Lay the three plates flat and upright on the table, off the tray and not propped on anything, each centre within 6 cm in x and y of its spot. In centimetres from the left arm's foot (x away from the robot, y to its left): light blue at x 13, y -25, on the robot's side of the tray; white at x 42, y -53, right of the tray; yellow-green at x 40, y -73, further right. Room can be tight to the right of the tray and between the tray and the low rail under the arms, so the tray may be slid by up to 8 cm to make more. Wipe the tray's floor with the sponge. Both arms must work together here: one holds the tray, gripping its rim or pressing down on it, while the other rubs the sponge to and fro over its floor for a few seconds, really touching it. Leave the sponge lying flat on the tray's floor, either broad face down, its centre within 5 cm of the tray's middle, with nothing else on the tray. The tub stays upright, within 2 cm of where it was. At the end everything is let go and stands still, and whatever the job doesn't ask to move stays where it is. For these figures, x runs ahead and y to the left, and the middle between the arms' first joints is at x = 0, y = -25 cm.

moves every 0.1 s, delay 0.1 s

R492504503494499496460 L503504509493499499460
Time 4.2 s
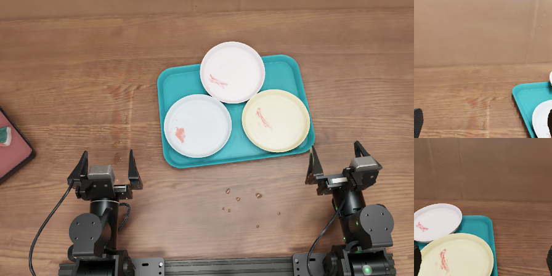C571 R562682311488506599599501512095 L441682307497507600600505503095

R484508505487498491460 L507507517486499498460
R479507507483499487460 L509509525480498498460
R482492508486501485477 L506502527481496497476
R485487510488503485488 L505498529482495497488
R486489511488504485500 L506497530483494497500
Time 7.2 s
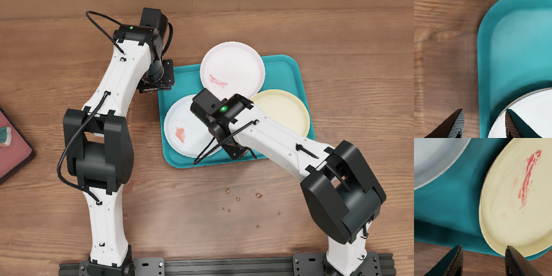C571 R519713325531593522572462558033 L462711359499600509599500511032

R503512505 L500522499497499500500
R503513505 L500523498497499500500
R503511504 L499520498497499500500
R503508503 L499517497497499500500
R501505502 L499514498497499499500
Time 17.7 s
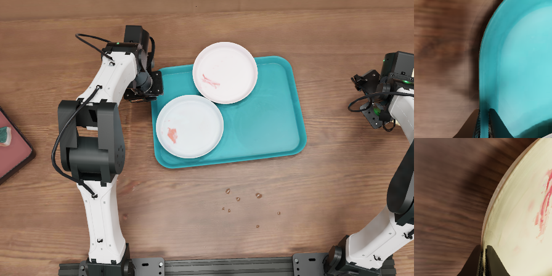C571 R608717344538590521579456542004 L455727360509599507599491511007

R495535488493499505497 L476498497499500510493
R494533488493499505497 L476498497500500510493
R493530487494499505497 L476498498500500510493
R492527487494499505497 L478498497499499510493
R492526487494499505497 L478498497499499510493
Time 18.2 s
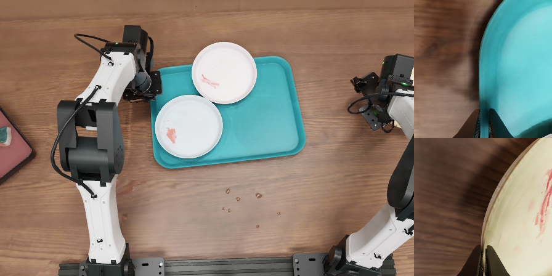C571 R609720344538590521579456542004 L454727360509599507599491511007

R492525488494499505497 L479498498500500509493
R492525488494499505497 L480498498500500509493
R493521490495499504497 L483498498500500509493
R496513494497500502497 L485499498500499509493
R498504498 L486498499500499509493
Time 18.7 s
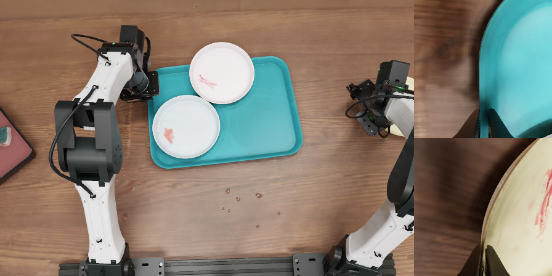C571 R608726341535592517581461545004 L452727359508599507599491511007

R499502499 L486498499500500508493
R499502499 L487499499500500508493
R499502499 L488499499500500507493
R499502499 L490499500500500507493
R499502499 L492499500501500505493
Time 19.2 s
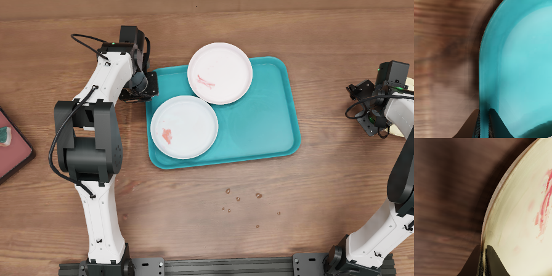C571 R608726341535592517581461545004 L450727359504600507599495511008

R499502499 L495499501501500503493
R499502499 L498499501
R499502499
R499502499 L501499502
R499502499 L502499502
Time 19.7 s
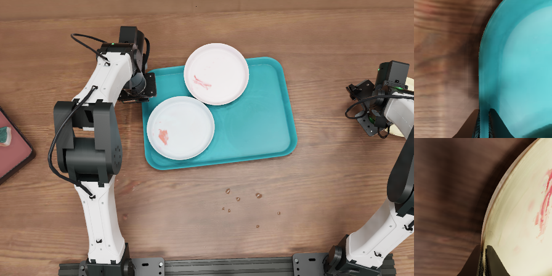C571 R608726341535592517581461545004 L448727358500600506599500511008

R500502499 L503499501
R500501499 L503499501
R500501498 L503499501
L503499501
L503499501
L503499501
L503499501
R500501499500500501524 L503499501500500499520
R500501499500500501524 L503499501500500499520
R500499501500499500516 L504499501500500498514
R501494504 L512500501500500494500
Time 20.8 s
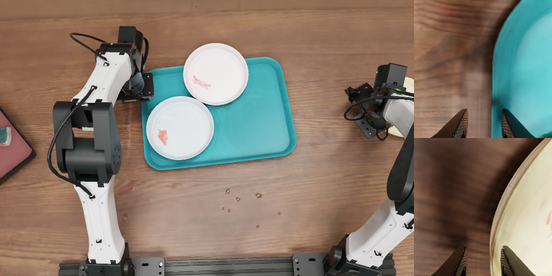C571 R607728340534593515581463546027 L446727359495600507599504511027

R501492505 L512500501500500494500
R501493505 L511500501500500494500
R499481504505500498505 L511489500503500494505
R497469503508500497505 L509479500505500495505
R493456502509502500500 L507474500506503495500
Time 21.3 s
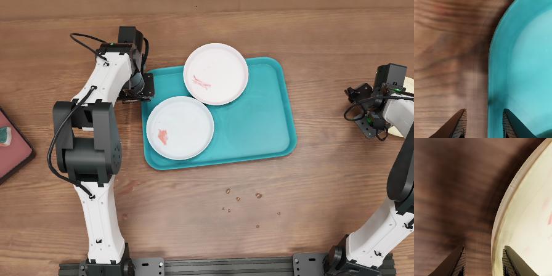C571 R607727340535593516581462545032 L447727358497600506599502511031

R489447501508505504500 L506469503508505494500
R486449504507506507500 L506472503508507493500
R476456517509508509500 L505479502506510492500
R466463525510509511500 L505484502505513492500
R460470526509510512500 L505487501504514491500
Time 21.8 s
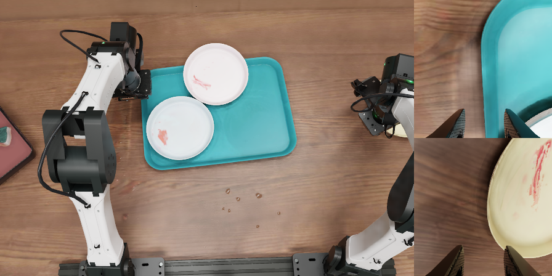C571 R602714337529595513585468541032 L447719358503599512600496505031

R458478526508511513500 L506486501504515491500
R457485526507512514500 L506485500505516490500
R456493525505512515500 L507483500505516490500
R454498523503512515500 L507482499505516490500
R454499522502512515500 L508482499504516490500
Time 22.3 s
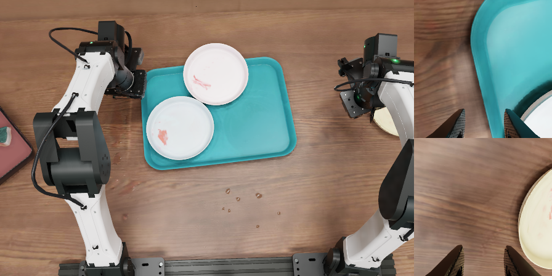C571 R586708345516597516593479530032 L447717358514598513599487488031

R453497522502512515500 L508482500505516490500
R453496523503513516500 L507480503506516490500
R453496522502513516500 L507478506507516490500
R453497521502512516500 L507478506508516489500
R452497521501512516500 L507480506508516489500
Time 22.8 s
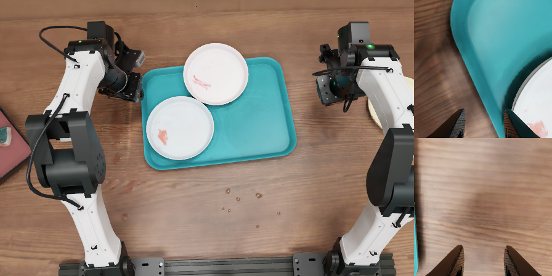C571 R569708352502599515598496518032 L447715355525596509593478472031

R451497521501512516500 L507482503507517489500
R451497521500512516500 L507482504507516489500
R451497520500511516500 L508486503507516489500
R451497519500511517500 L508489502506516489500
R452497519500511516500 L509492501505516489500
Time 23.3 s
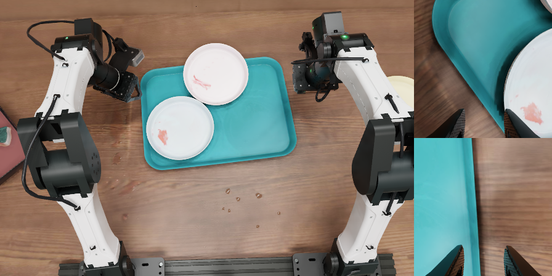C571 R552708359487598516599513506032 L447710354537593508584470455031

R451497521500511516500 L510497503506516489500
R451497522501511516500 L511503503505516489500
R454498520501511516500 L511506502503515489500
R465498515500509513500 L509504503503512491500
R471502513499507510500 L510506505504509492500
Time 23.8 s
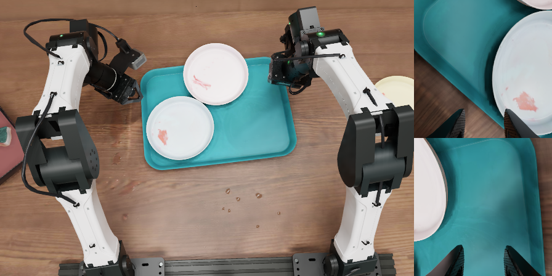C571 R536709365472594519595529494032 L448709352546589503572465440031

R476505513500505507500 L511508506503506493500
R477507513501504506500 L512510505502505494500
R479506511501503505500 L512512504501504495500
R482504510501502505500 L513511505502503495500
R484503509501502504500 L513510503501503495500
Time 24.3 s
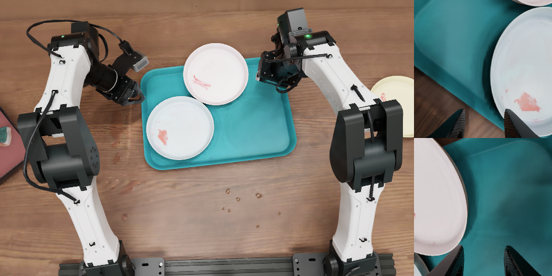C571 R529713367467592520593535489032 L449711353548587502567464435031

R485502509501502504500 L513512500499503494500
R485502509501502503500 L513513499499503495500
R485502510501501503500 L514514499499503495500
R486501510502501503500 L514513499499503495500
R488499509502501503500 L514511499499503495500
